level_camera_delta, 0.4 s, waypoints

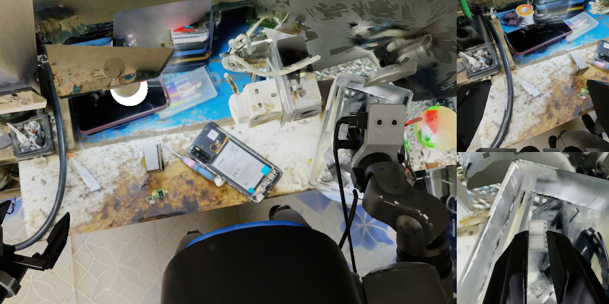R 216 620 161, 2 64 77, 100 -1 -1, 14. L -262 526 11, 18 56 81, 98 -4 -19, 82. Camera 707, 0 98 18, 100 0 0

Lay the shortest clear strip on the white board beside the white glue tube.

R455483479505442502486
